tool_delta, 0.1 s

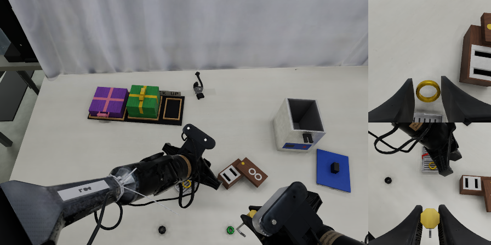R 119 440 96, -44 75 49, 75 1 66, 14. L 46 581 265, 40 79 47, 78 -2 -63, 22. Camera 655, 0 83 56, 100 0 0

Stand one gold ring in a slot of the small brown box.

R500500500500500500486 L526537505485539518490
